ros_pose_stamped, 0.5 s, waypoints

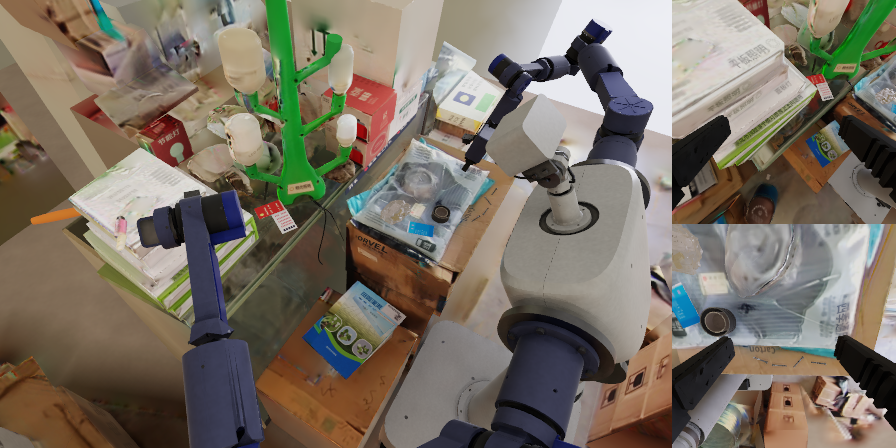R 305 -401 41, 19 0 -98, 0 -100 0, 73. L 627 321 280, 49 -44 -76, -67 -74 0, 82. Camera 159 579 874, 34 -52 -79, -84 -54 0
right_pose: {position: {x: 0.3052, y: -0.4005, z: 0.0414}, orientation: {x: -0.995, y: 0.000, z: -0.097, w: 0.001}}
right_gripper: {position: 0.0733}
left_pose: {position: {x: 0.6274, y: 0.3210, z: 0.2805}, orientation: {x: 0.875, y: -0.336, z: 0.327, w: 0.124}}
left_gripper: {position: 0.0817}

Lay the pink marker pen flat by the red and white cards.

right_pose: {position: {x: 0.3053, y: -0.4006, z: 0.0412}, orientation: {x: -0.995, y: 0.000, z: -0.096, w: 0.001}}
right_gripper: {position: 0.0738}
left_pose: {position: {x: 0.7591, y: 0.4337, z: 0.3038}, orientation: {x: 0.886, y: -0.310, z: 0.327, w: 0.113}}
left_gripper: {position: 0.0554}
